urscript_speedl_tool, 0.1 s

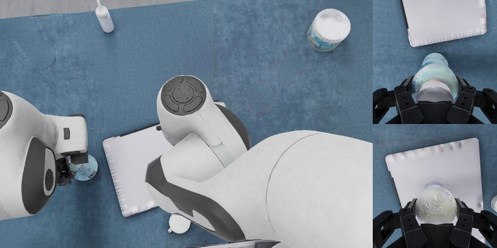R -5 799 182, 0 100 0, 15 0 -99, 58. L -265 755 138, 1 100 -1, 15 -1 -99, 64. Camera 900, 0 96 28, 100 0 0

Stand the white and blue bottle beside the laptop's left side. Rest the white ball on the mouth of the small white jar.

speedl(in_tool([0.003, -0.008, 0.026, 0.00, 0.00, 0.00]), a=5) # right
rq_move(202) # right
speedl(in_tool([0.006, 0.017, 0.022, 0.00, 0.00, 0.00]), a=5) # left
rq_move(182) # left
